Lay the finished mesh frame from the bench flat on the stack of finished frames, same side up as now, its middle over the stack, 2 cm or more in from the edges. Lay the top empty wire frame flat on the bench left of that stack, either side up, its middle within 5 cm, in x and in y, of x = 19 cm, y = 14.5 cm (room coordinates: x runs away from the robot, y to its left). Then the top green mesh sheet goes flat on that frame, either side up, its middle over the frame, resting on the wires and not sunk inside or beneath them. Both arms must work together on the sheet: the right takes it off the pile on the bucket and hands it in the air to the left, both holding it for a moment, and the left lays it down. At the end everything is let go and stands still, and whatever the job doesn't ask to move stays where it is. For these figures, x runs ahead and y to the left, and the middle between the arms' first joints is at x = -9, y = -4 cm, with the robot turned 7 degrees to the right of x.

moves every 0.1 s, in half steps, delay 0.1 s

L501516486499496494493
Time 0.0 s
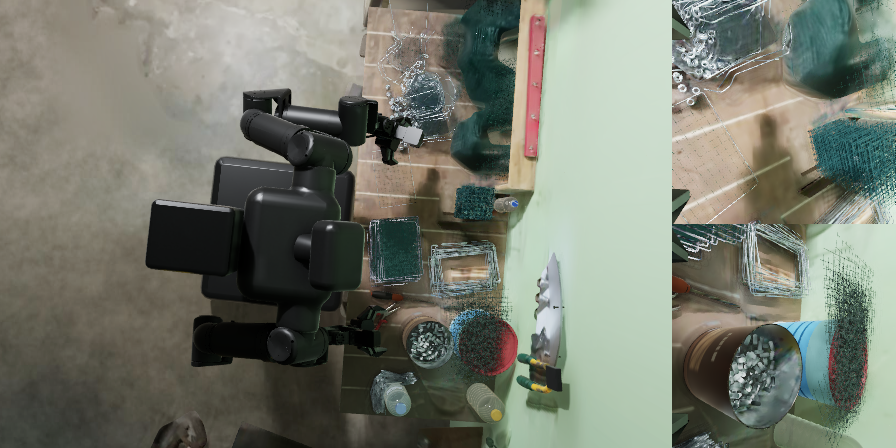C589 R550981174581558501502499400107e424919178 L560986311549584477464496407107e454930321

L502532472499490488493
L495562442494484482479
L496580426494480474483e454484432
L489592421492480477477e467486449
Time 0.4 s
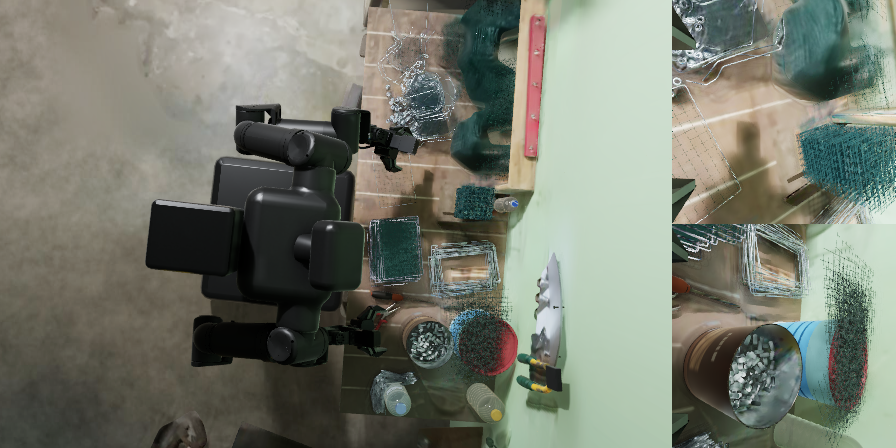C589 R550981174581558501502499400107e424919178 L562993304562576482472500404092e449930312

L486592429492482481485
L491582445495488488489
L493574461496494496495e521516506
L502554478e525516534
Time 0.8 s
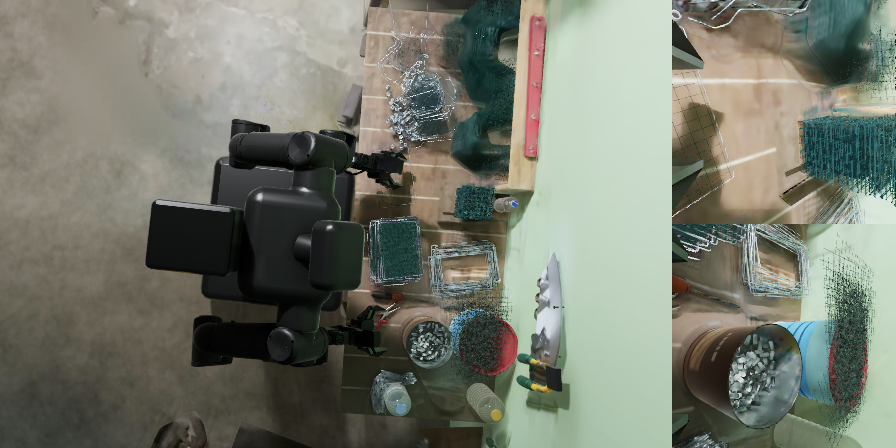C589 R550981174581558501502499400107e424919178 L561999292573567487483499401072e446930303

L501544486
L501522490
L500508496e505502512
Le503500512
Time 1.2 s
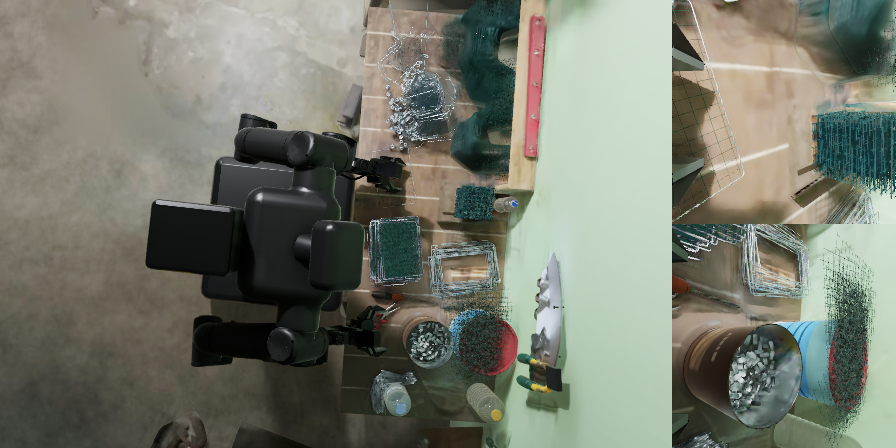C589 R550981174581558501502499400107e424919178 L561999290573567487483499401071e450932307

hold
hold
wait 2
L500504500
L498506500
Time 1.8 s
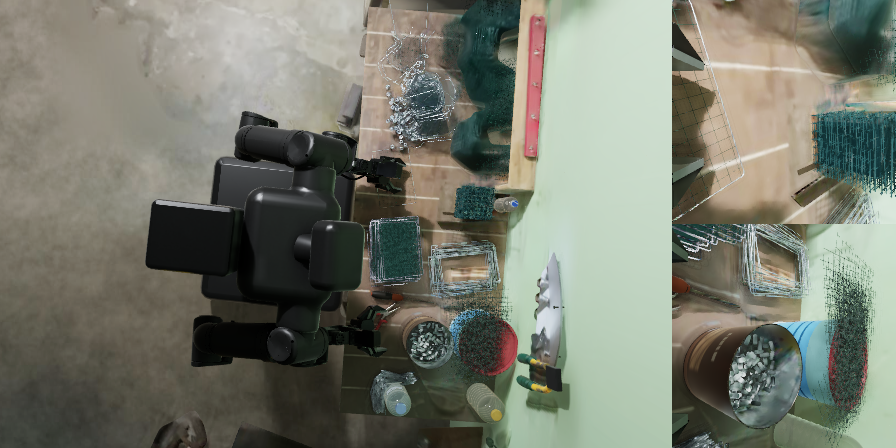C589 R550981174581558501502499400107e424919178 L561999290573567487483499401071e450932308

L498508500e511500535
L500508498e516498547
L500508498
L500506496
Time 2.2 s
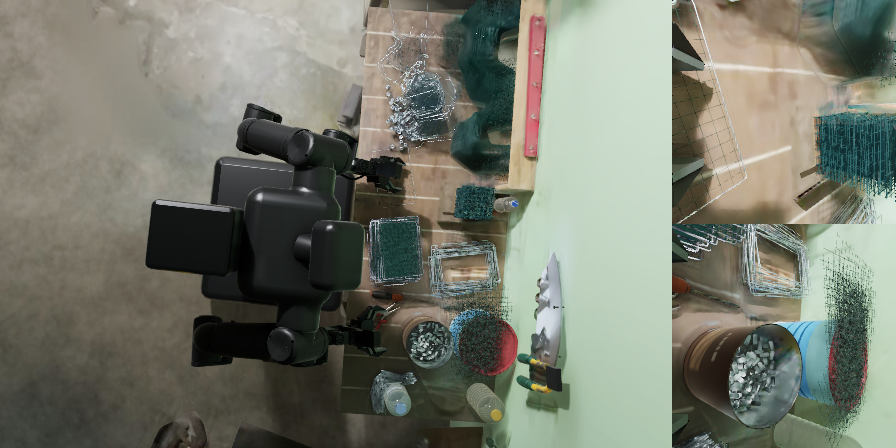C589 R550981174581558501502499400107e424919178 L561999290573567487484499401071e452932314

L500506500e513498529
L500506500e517498537
L500508498
L498506496
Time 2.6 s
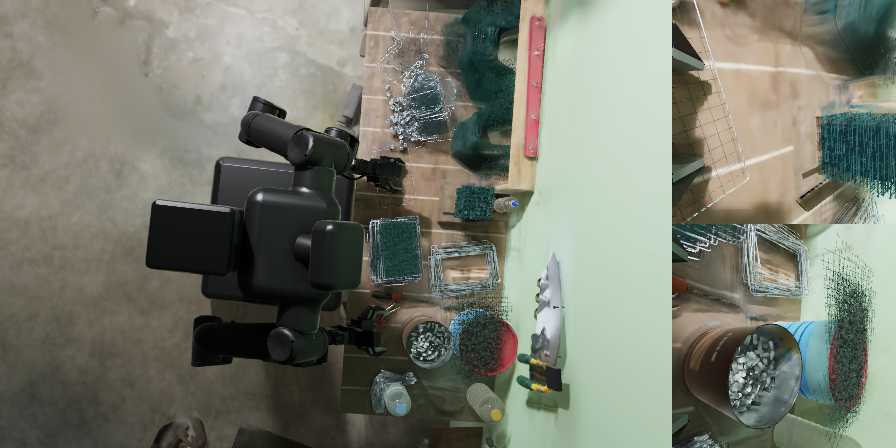C589 R550981174581558501502499400107e424919178 L562999290573567487483499401071e454932318

L500506498
L498508500e514500521
L498512500e516500525
L500500500500500500500
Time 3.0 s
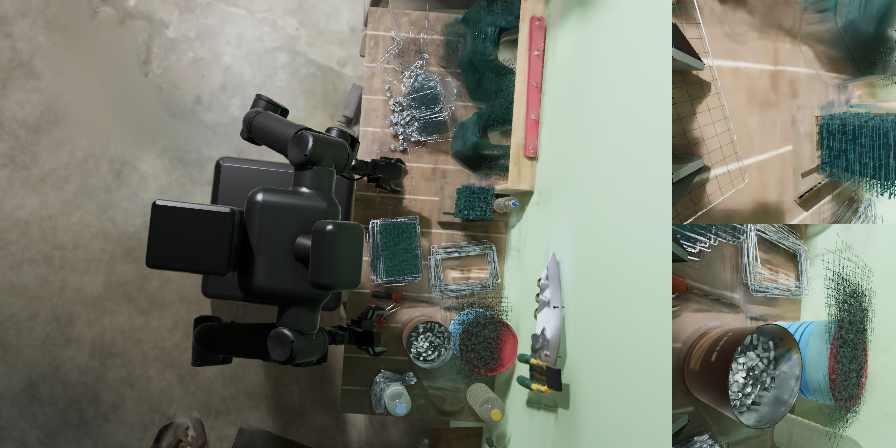C589 R550981174581558501502499400107e424919178 L562999290574566487484499401071e456932320

L500500500
hold
hold
hold
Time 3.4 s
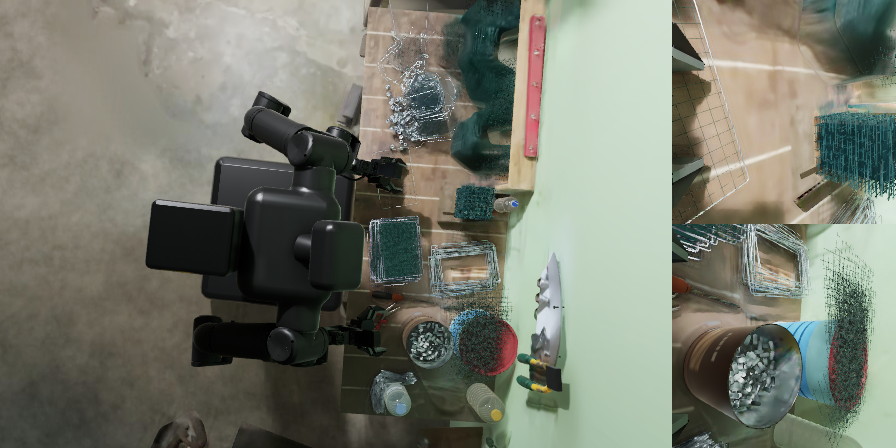C589 R550981174581558501502499400107e424919178 L563999290574566487484499401071e457932321

L498506500502502502500
L498510500
L488508499
L476508500e495490514
L466508501e491486517
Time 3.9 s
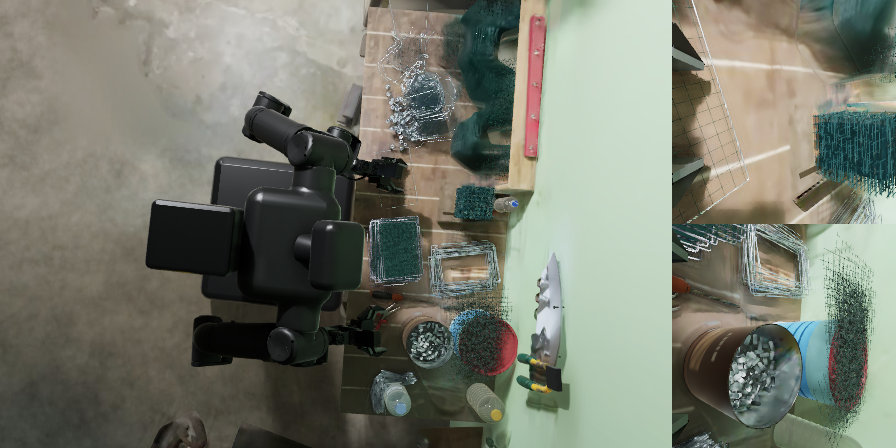C589 R550981174581558501502499400107e424919178 L563999290574566487484499401071e457932321

L462510499
L460510498
L458510500
L456510500
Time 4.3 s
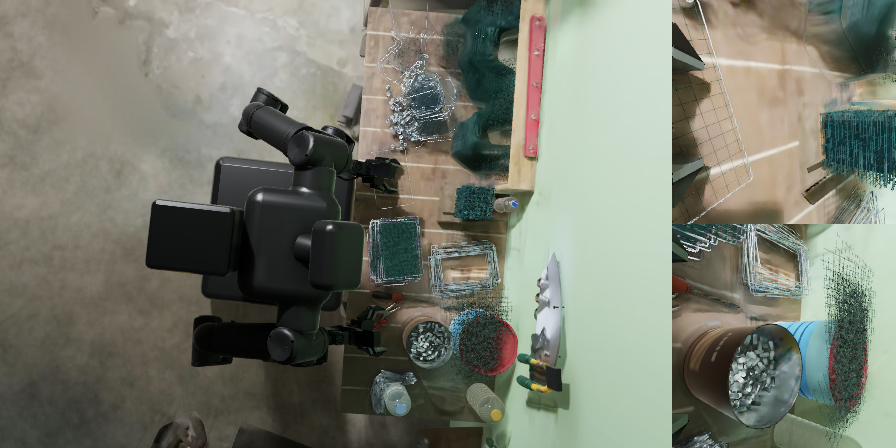C589 R550981174581558501502499400107e424919178 L557999290575565487483499401071e454930323

L454510498
L454510498
L454510498
L454510500
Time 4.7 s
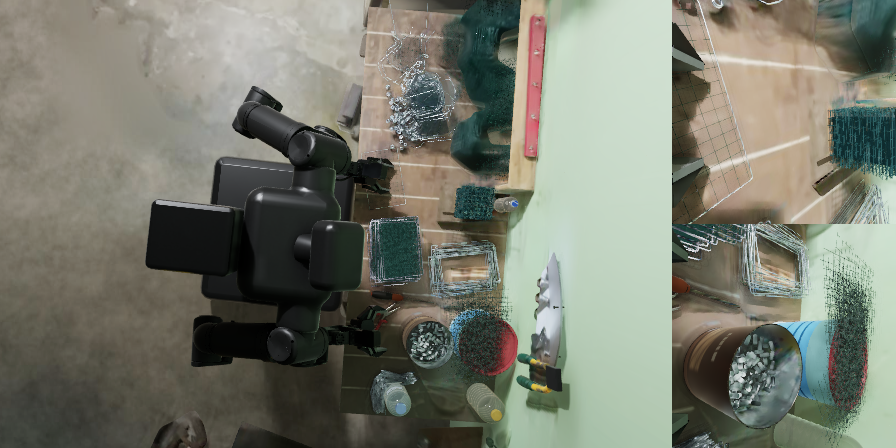C589 R550981174581558501502499400107e424919178 L551999289575565487483499401071e451927324

L456510500e487482509
L458510500e489484511
L458510500
L460510499
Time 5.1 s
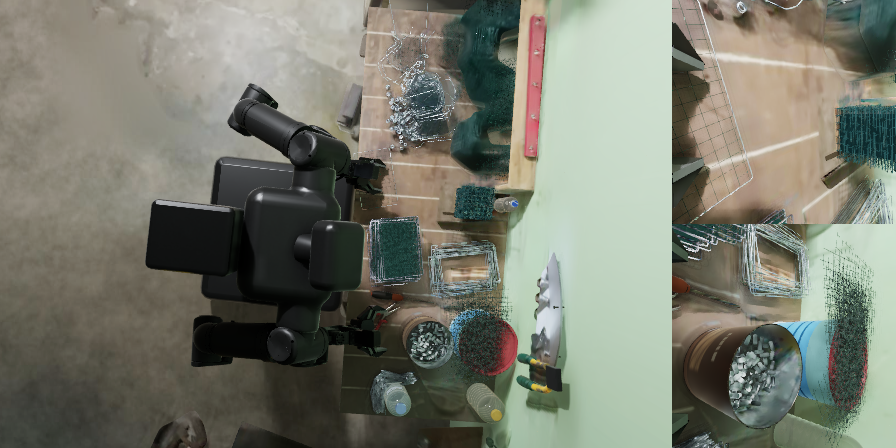C589 R550981174581558501502499400107e424919178 L545999289575565487483499401071e449924325

L462510499
L472510500
L480510502
L486494501
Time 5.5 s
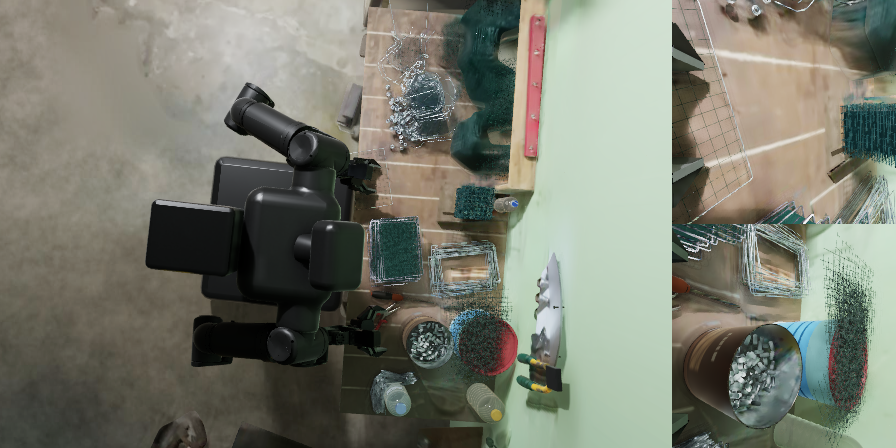C589 R550981174581558501502499400107e424919178 L541999289575565487483499401071e447922325

L488478501
L475466508500502502490
L461464517500502500490
L465482513500500502492
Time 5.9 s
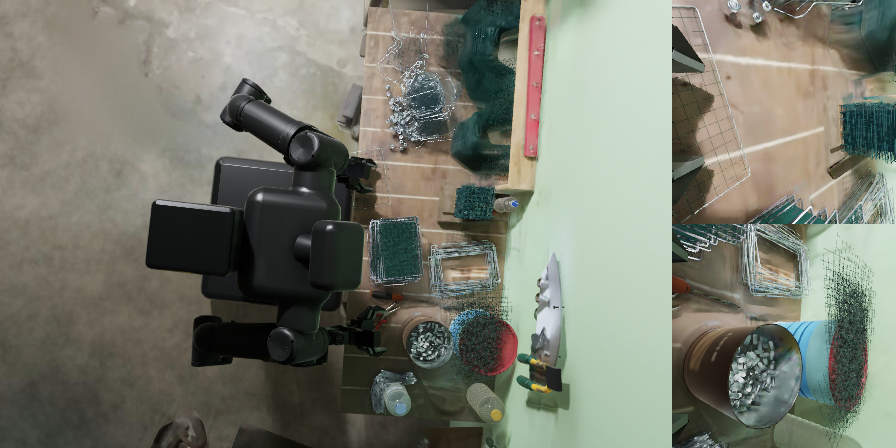C589 R550981174581558501502499400107e424919178 L537999290573567486483499402066e445918327

L486494505
hold
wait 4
L489498507484498499500
L475498516468494499500
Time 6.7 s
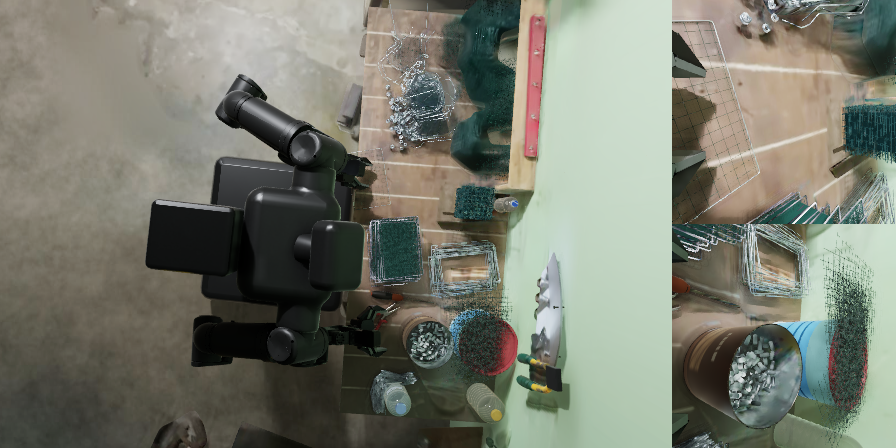C589 R550981174581558501502499400107e424919178 L534999291573567485483496402061e442914329

L455504534454490500491
L445504541444488501491
L440506547442488503489
L440504545440488501493
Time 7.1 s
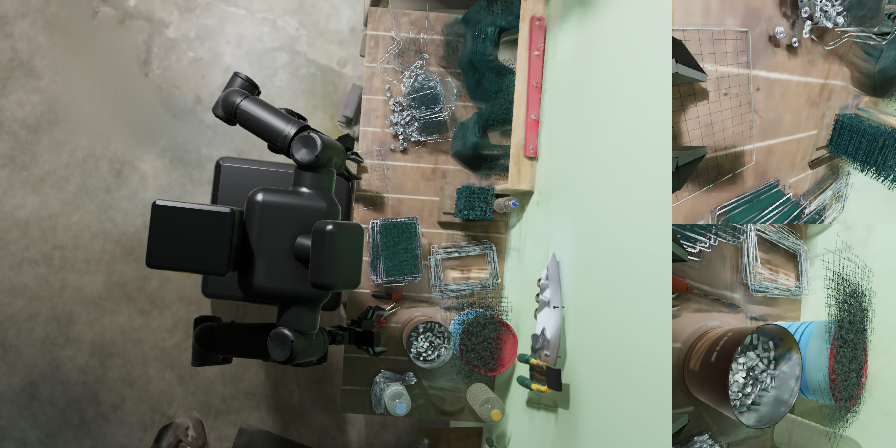C589 R550981174581558501502499400107e424919178 L526999296575557466489460409052e441911330

L442502543440488501490
L444504543440488501493
L453508538438488499491e511526489
L459514536438488501494e521540486
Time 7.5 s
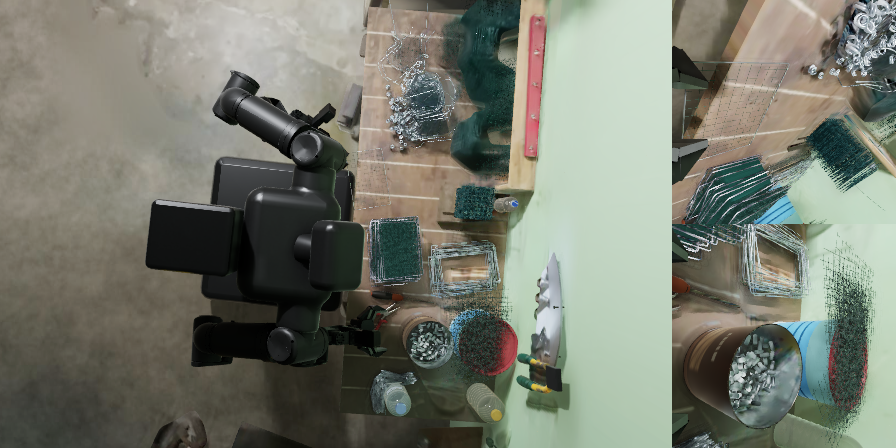C589 R550981174581558501502499400107e424919178 L515999303579536450496423437042e442913330

L474524526438486501494
L486532519438488501500
L501540506442488499500
L508544501446488501500
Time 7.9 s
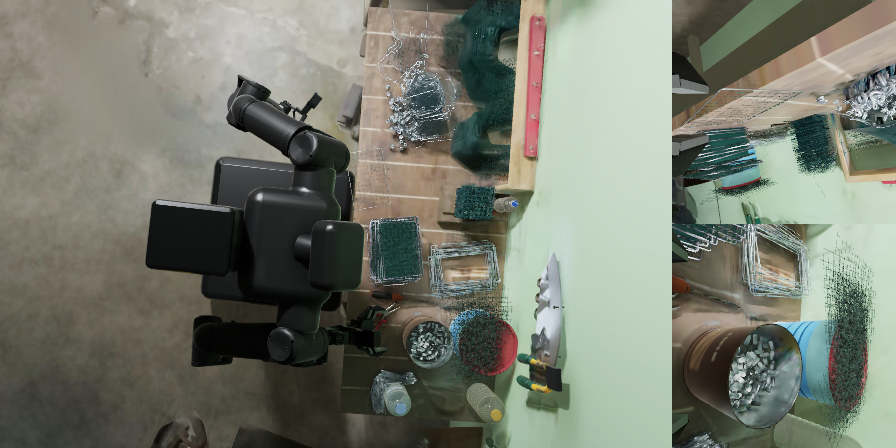C589 R550981174581558501502499400107e424919178 L509999308583512446500402478035e450923327

L523534488466494501494
L537522483484498501494
L540506478494498499492
L538502477498500500495
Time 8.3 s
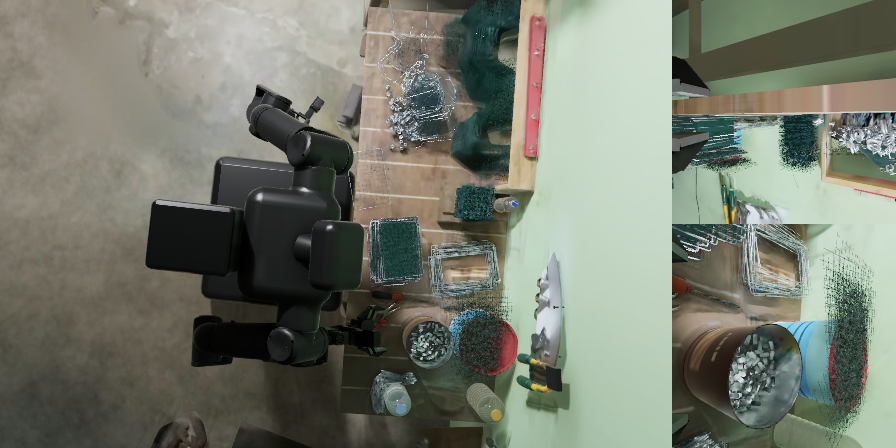C589 R550981174581558501502499400107e424919178 L513999306586501448501400499029e461935323

L536498477498500500494
L532498481
L517500488500500498476
L508500495500500498477
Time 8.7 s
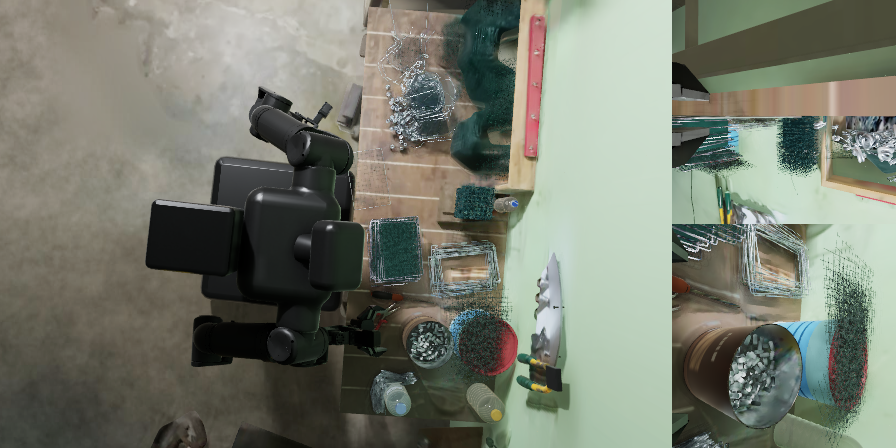C589 R550981174581558501502499400107e424919178 L520999302586500448501400500018e462935322

L502500498500500500487
hold
hold
hold
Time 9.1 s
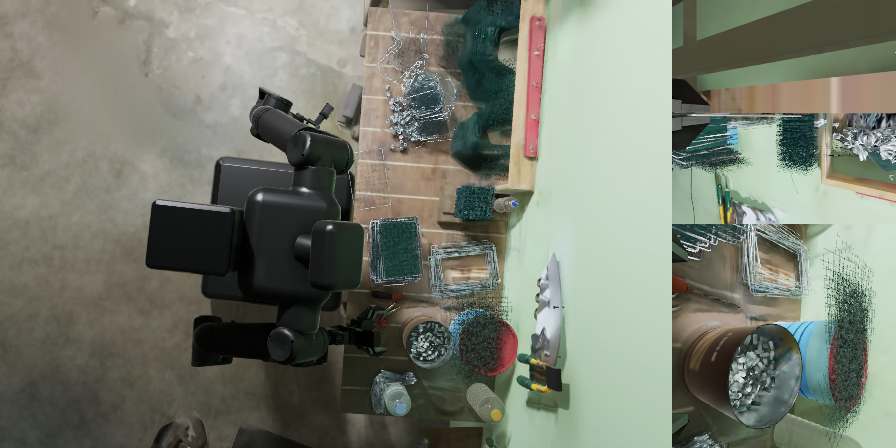C589 R550981174581558501502499400107e424919178 L520999301586499448500400501003e461935322

L498476500
L500450500
L508408503
L518384500
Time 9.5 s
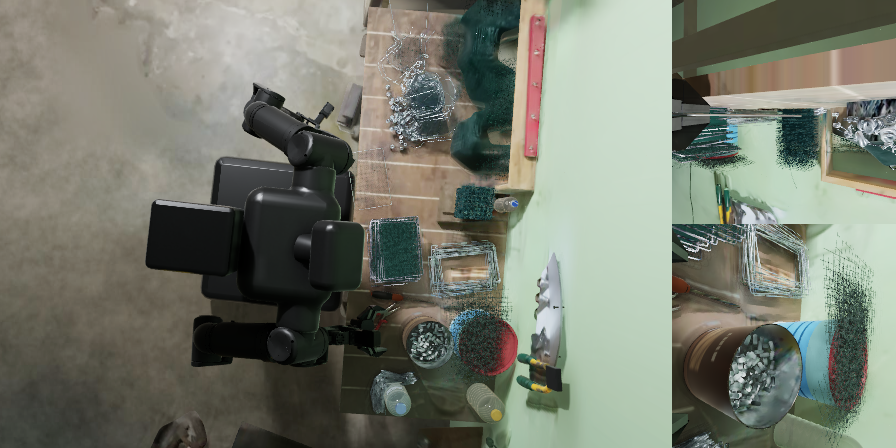C589 R550981174581558501502499400107e424919178 L521999301586501449501400500003e456929325

L520378500
L518384498
L514414501e461442511
L508442501e474462500
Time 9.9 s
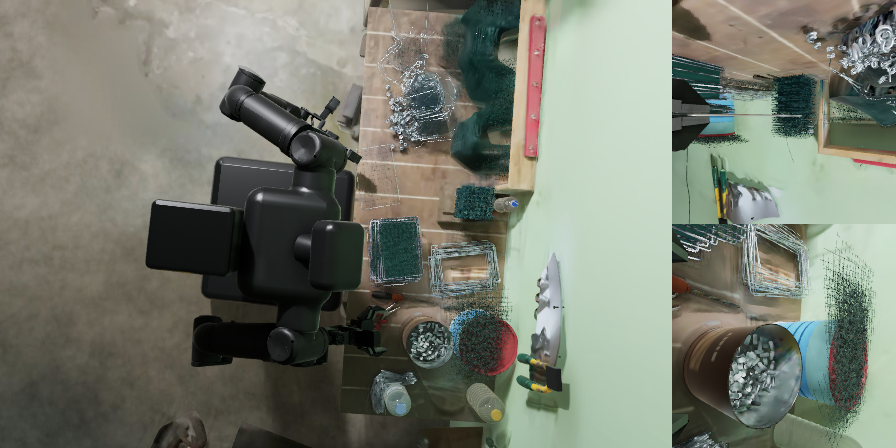C589 R550981174581558501502499400107e424919178 L525992301586501448501400500003e445913333

L506472501
L502488500
hold
hold
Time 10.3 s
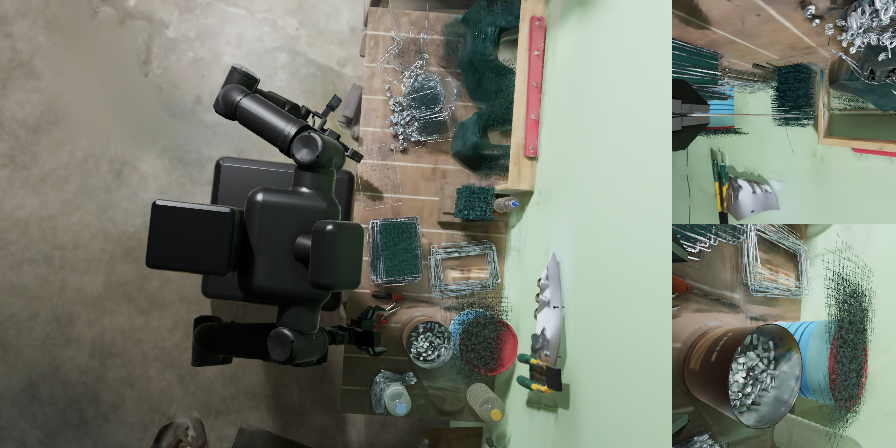C589 R550981174581558501502499400107e424919178 L526987301586501448501400500003e442909333

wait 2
L508492473502502502499
L513488447505506506499
L522478408505508508499
L526474383507510511499
L529468371507512511499
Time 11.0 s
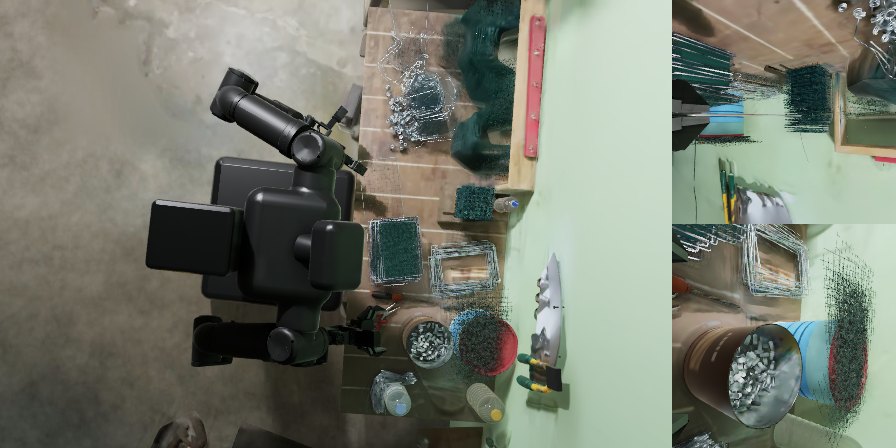C589 R550981174581558501502499400107e424919178 L530985289583508445506400495003e440908331

L531468373507512511499
L533466373505512510499e491520465
L533466373505512510499
L527486399505508508499
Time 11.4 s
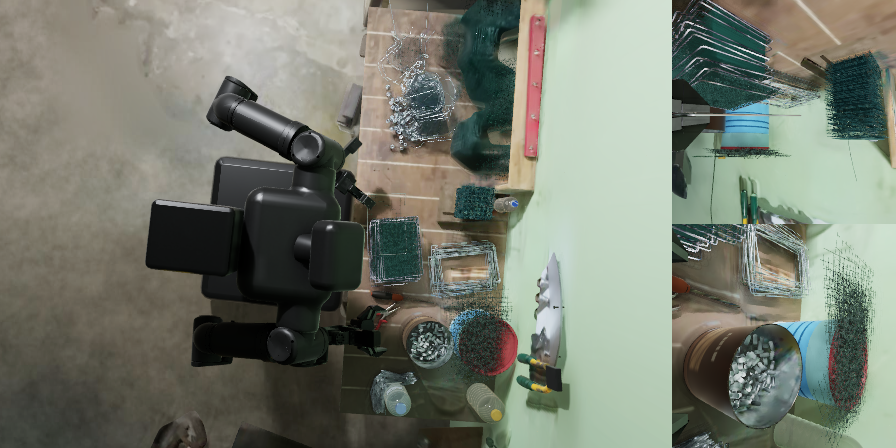C589 R550981174581558501502499400107e424919178 L535980263576520438516402487003e438910325

L522504426502506504499
L511524463e522534496
L505534488e523526508
L500524496505500506514
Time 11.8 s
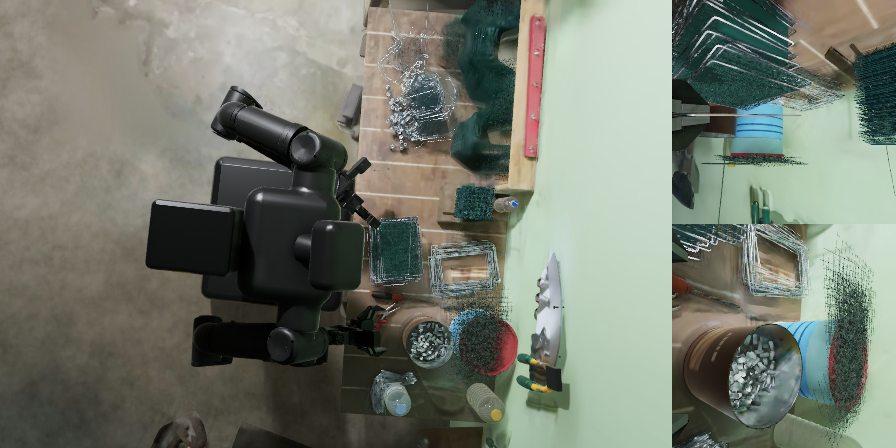C589 R550981174581558501502499400107e424919178 L539982251573523436518403485003e439916321

L502506496507500509509
L505498494516500517517
L505506494522500524512e503496512
L509506491525500528516e509506509
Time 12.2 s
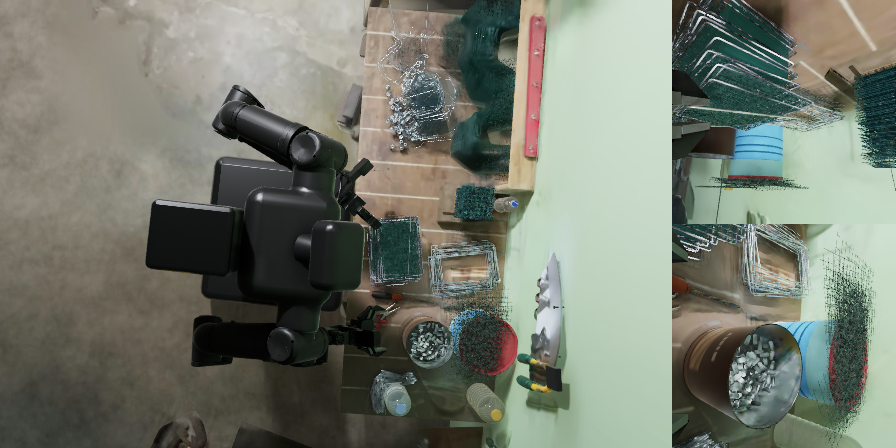C589 R550981174581558501502499400107e424919178 L539985251570537439528407476017e440917322

L509512489525502530510
L513508489523500528510
L511510489522500526506
L500500498511500513500
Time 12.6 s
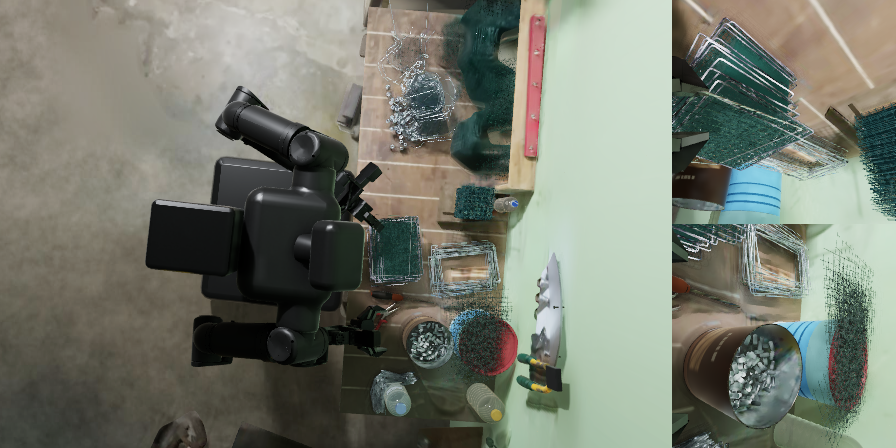C589 R550981174581558501502499400107e424919178 L540989250558563449548422459032e442919322

L487494511e502486526
L468500527e493468539
L460500530
L468476525
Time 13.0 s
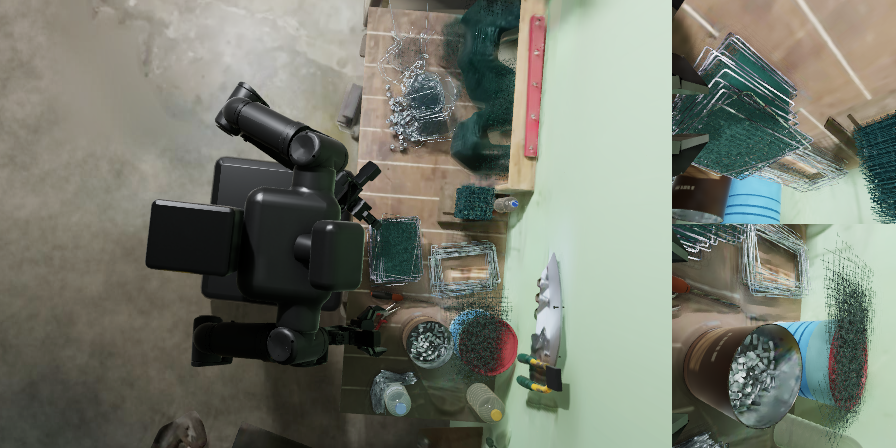C589 R550981174581558501502499400107e424919178 L537988253557566451550425457034e442917324

L477452518
L491464509
L496490504
hold
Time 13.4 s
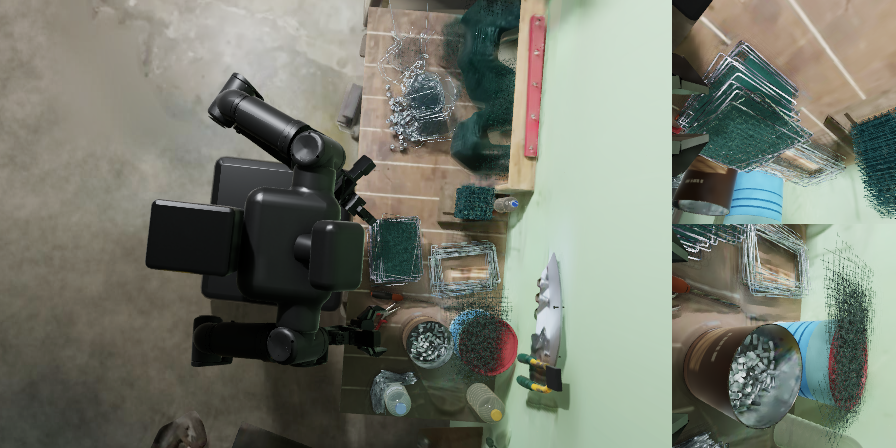C589 R550981174581558501502499400107e424919178 L533982255556566451550425457034e439911328

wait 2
L528492494512508501500
L555484485524516500500
L602464469536528495500
L625462463544536496500
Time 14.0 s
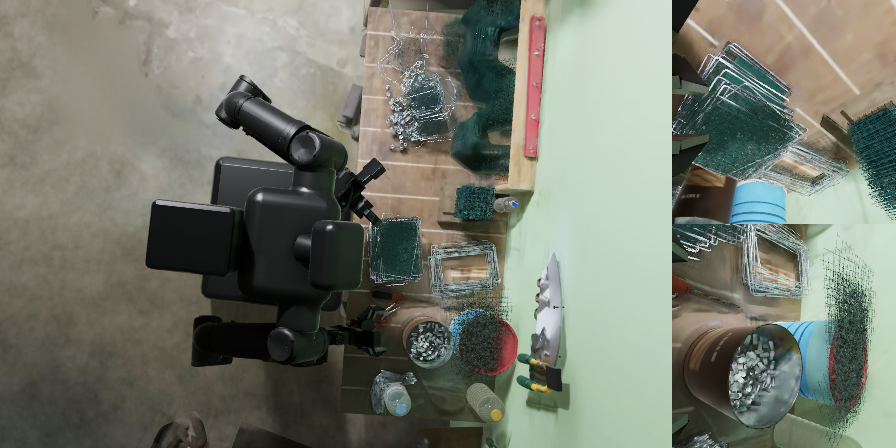C589 R550981174581558501502499400107e424919178 L539982255550575456549434443034e447919327

L646460453547540492500
L646474447549542490500e711620433
L641494437551542491500e720584419
L639508434552540493500
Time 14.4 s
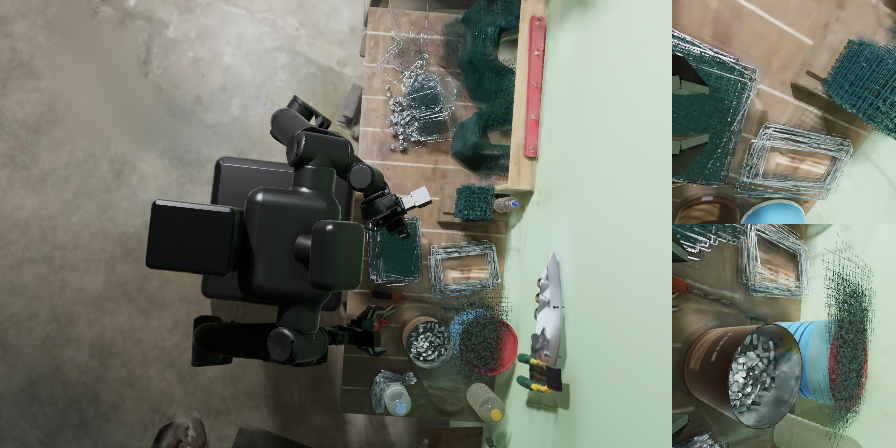C589 R550981174581558501502499400107e424919178 L563979247540588473527461412034e481942318

L627522433548538496500
L617530438546536496500
L592546454534526499500e634472452
L575556467522516498500e600468471
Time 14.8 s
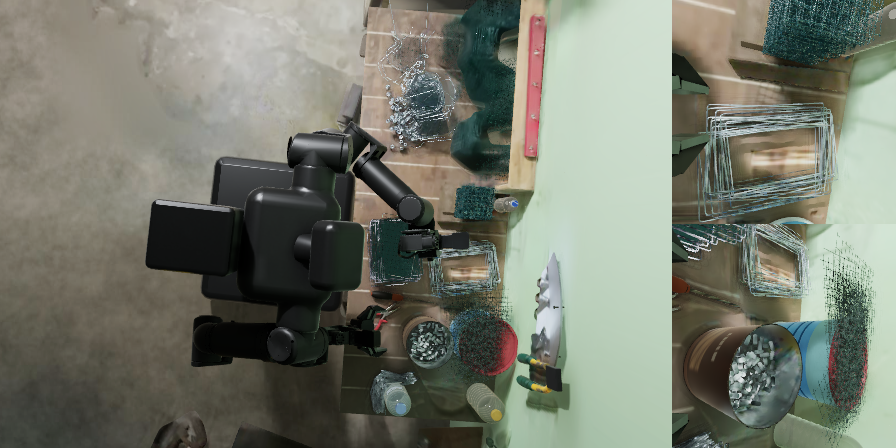C589 R550981174581558501502499400107e424919178 L586985235537593493503492400034e516946303

L555568489512508499496
L542568494506504499500
L528558500
L522548498
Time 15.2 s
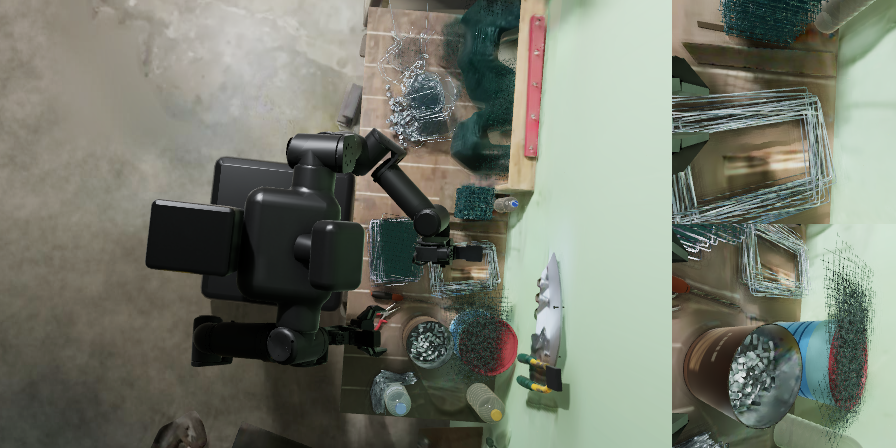C589 R550981174581558501502499400107e424919178 L597998232537593498497499400031e528942299

L512526499
L504508498e512494503
Le510494505
hold
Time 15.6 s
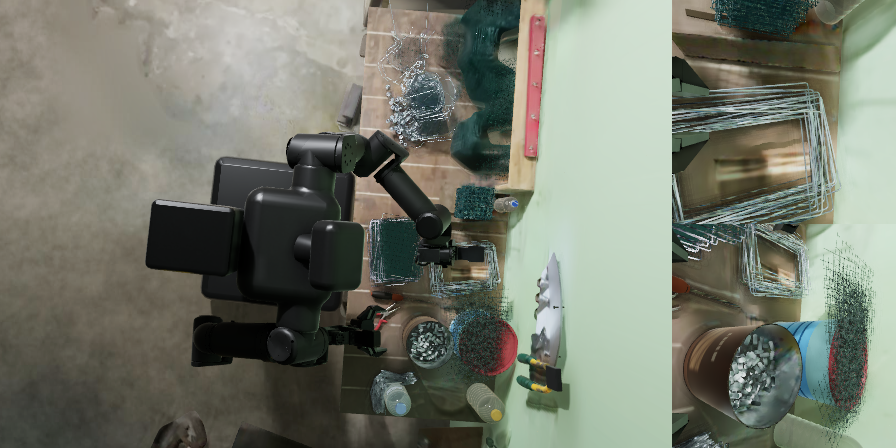C589 R550981174581558501502499400107e424919178 L599999232537593498497499400031e530941298

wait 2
L500504502
L500506500
L500508500500498500500
L500508498
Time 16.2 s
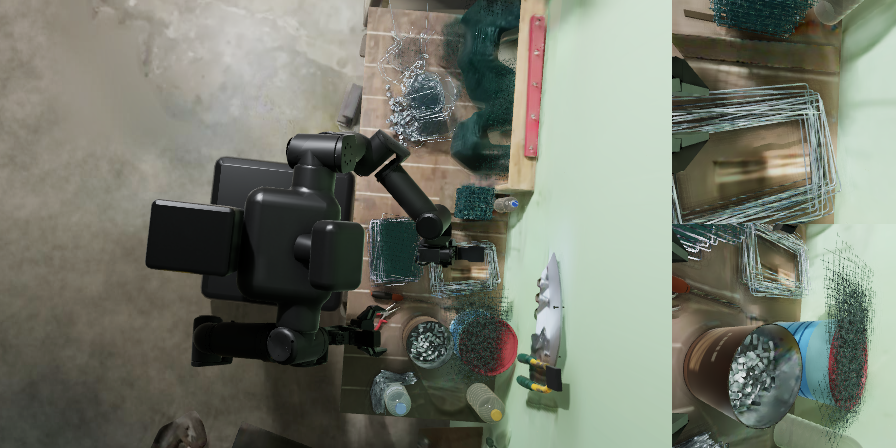C589 R550981174581558501502499400107e424919178 L599999232537593499498500400031e531940299

L498506496e511494507
L498508496e513492511
L502508502
L500508500
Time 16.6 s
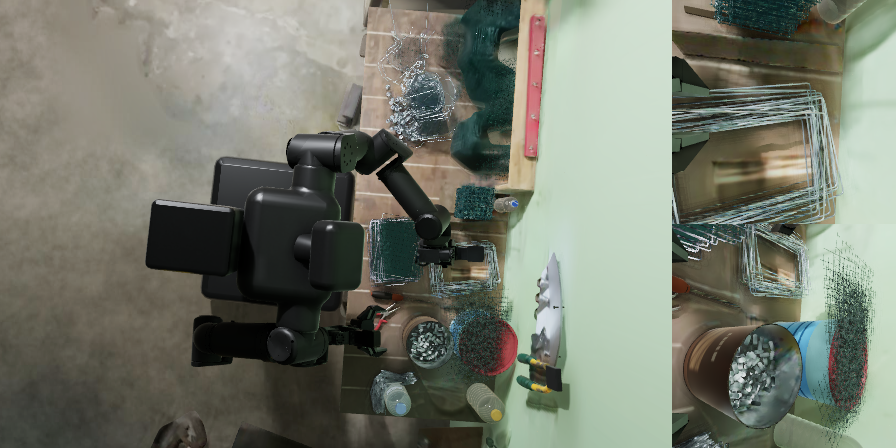C589 R550981174581558501502499400107e424919178 L599999232537593499498499400031e532940300

L500506500
L500506500
L500506498
L500508498e513492507
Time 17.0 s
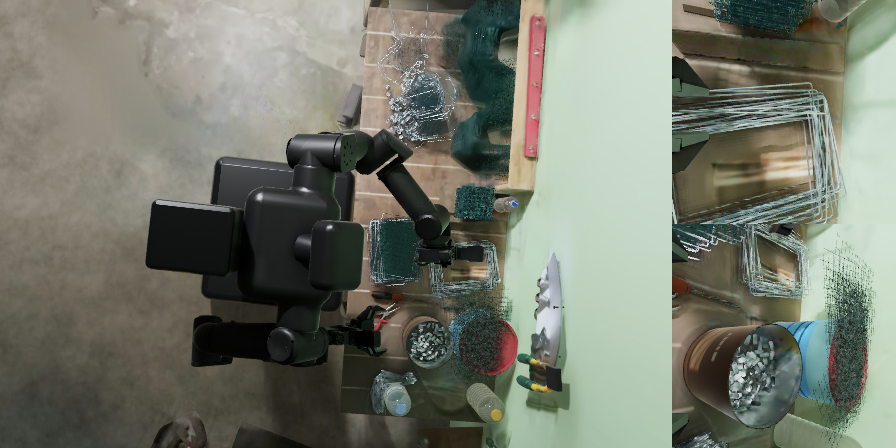C589 R550981174581558501502499400107e424919178 L599999232537593499498499400031e533940300

L500500500
L500500500500500500500
L500500496
L498502496
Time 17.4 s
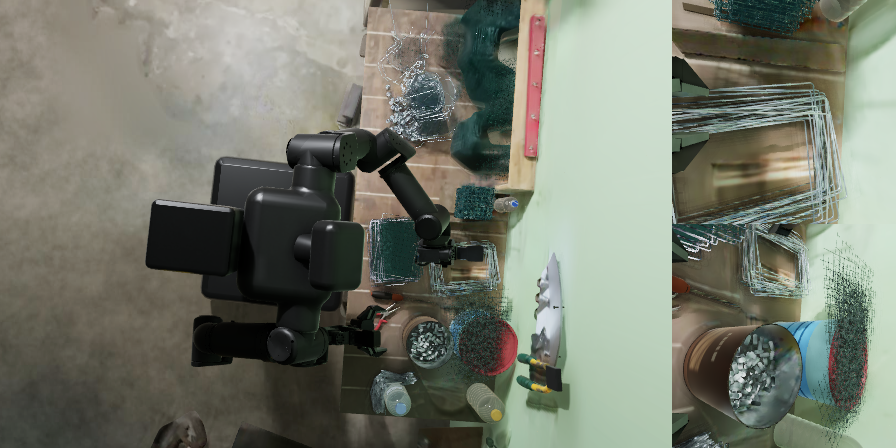C589 R550981174581558501502499400107e424919178 L599999232537593499499499400031e534939301

hold
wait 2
L502502500
hold
L502500500500500500470
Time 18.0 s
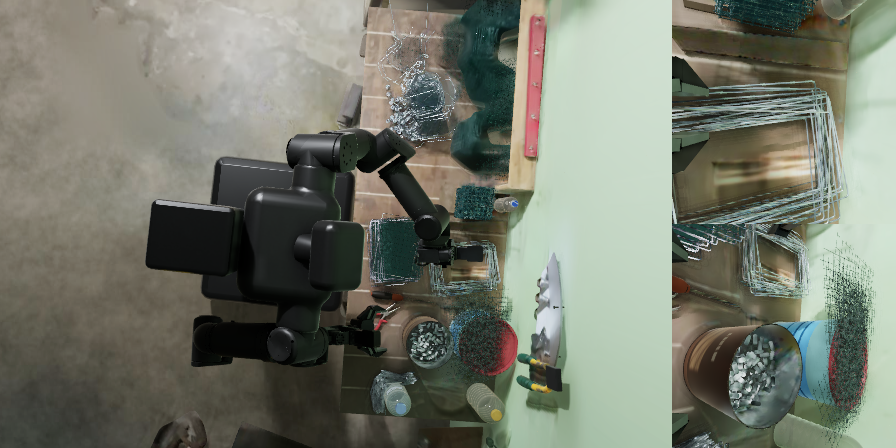C589 R550981174581558501502499400107e424919178 L599999231537593498499499400031e534939301

L502498500500500500470
L502500502502500500481
L502500502500500500484
L500500502500500500484
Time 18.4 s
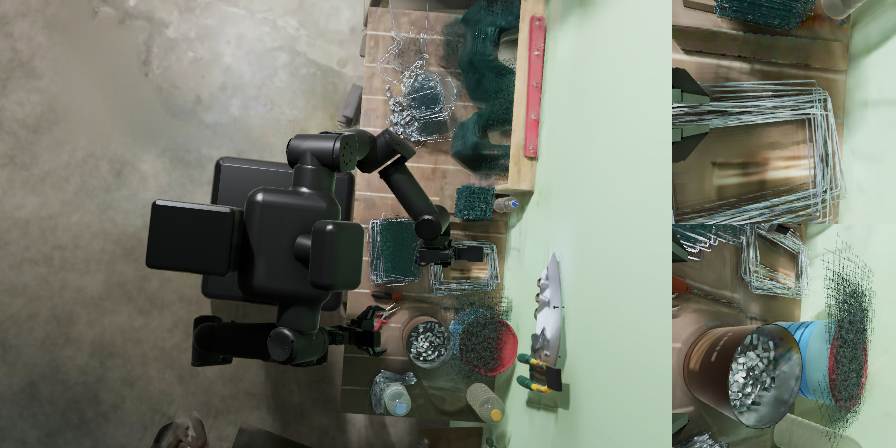C589 R550981174581558501502499400107e424919178 L599999231537593498499499400018e534939300

L500500502500500500484
L500478502
L500456502
L504420496
L507398493
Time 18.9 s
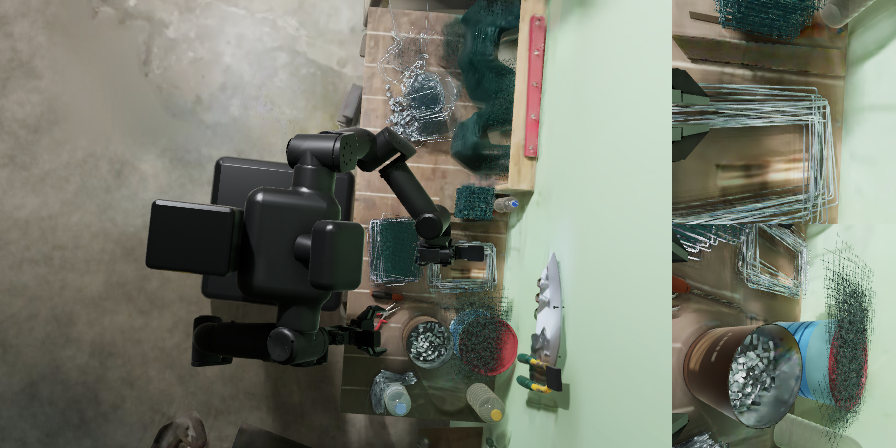C589 R550981174581558501502499400107e424919178 L598999232536593500499500400016e534938302

L511404493
L512426495498500496491e525482514
L504466500e519486514
L506486501
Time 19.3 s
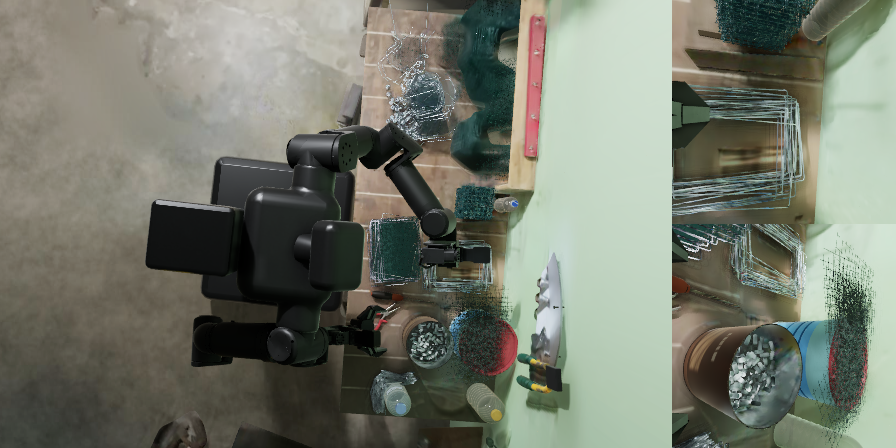C589 R550981174581558501502499400107e424919178 L599987231536593499499499400000e537936303

L500500500
hold
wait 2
L501524506500496500534
L499550512500492500534
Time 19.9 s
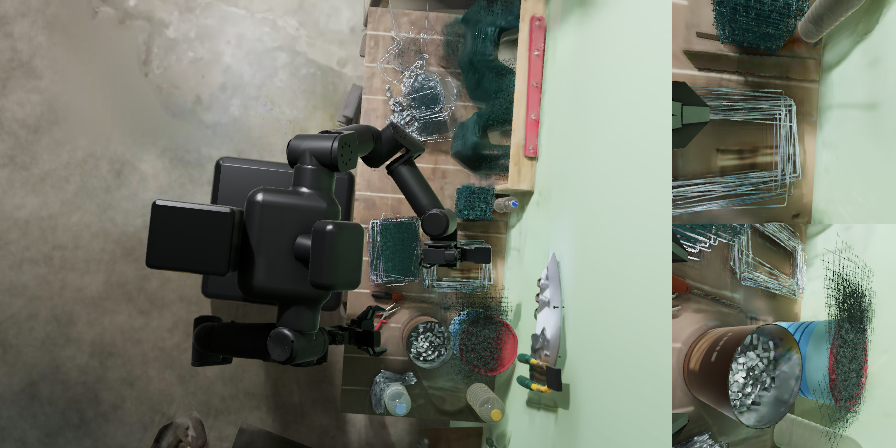C589 R550981174581558501502499400107e424919178 L600986231537593499500499400004e538936304

L493576517502492502540
L493582515500494502535
L493568509500496502524
L494554505502498502512
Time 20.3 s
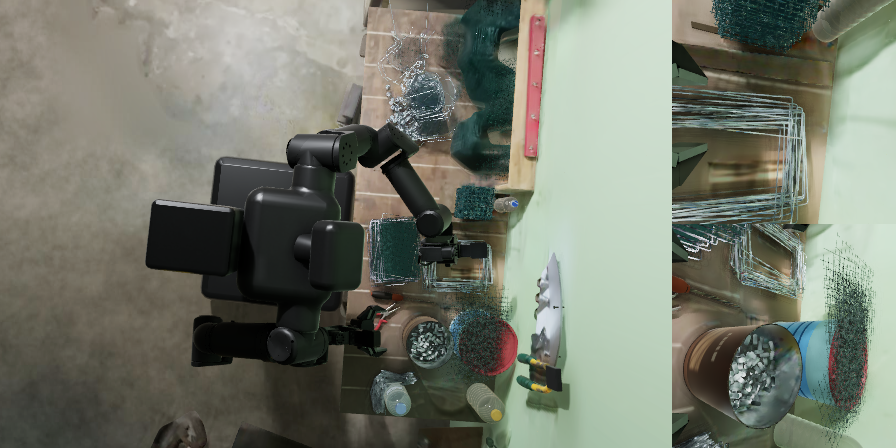C589 R550981174581558501502499400107e424919178 L600999234538593500504498400053e535938304

L496528498
L496510500
hold
hold
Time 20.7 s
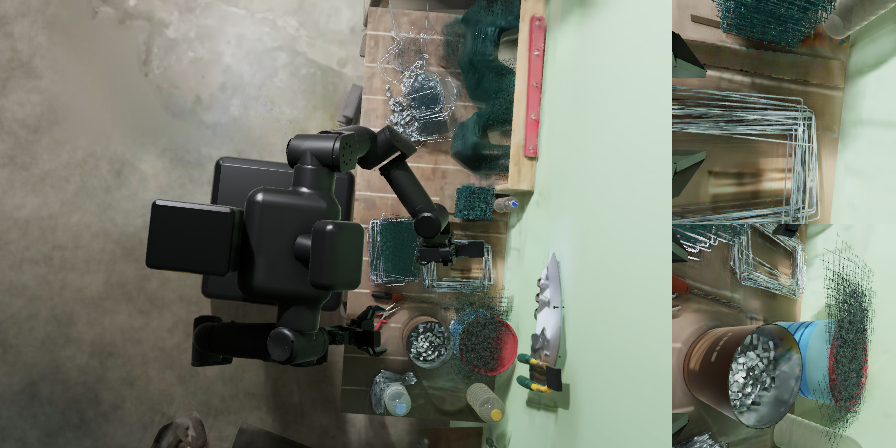C589 R550981174581558501502499400107e424919178 L599999234537593501505499400060e534938303

L500504500
L500508500
L500510500
L498510498
L498506498
L498508498
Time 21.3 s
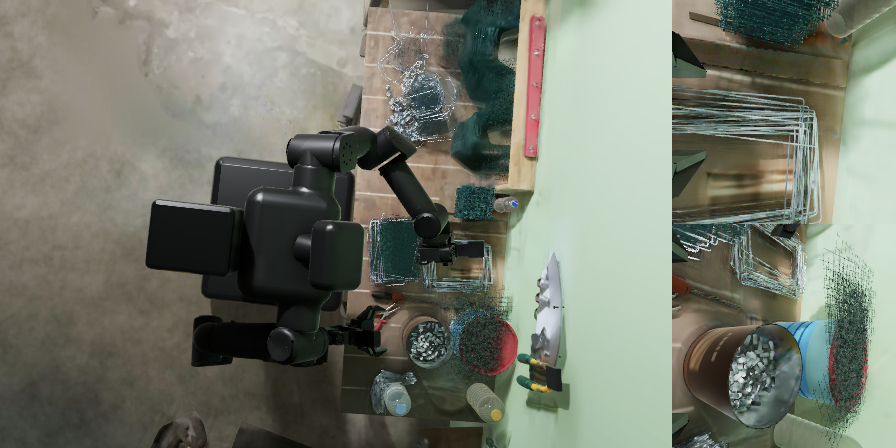C589 R550981174581558501502499400107e424919178 L599999234537593501505499400060e534938302

L500508500e509494507
L498510500e509494507
L502508504
L502506502
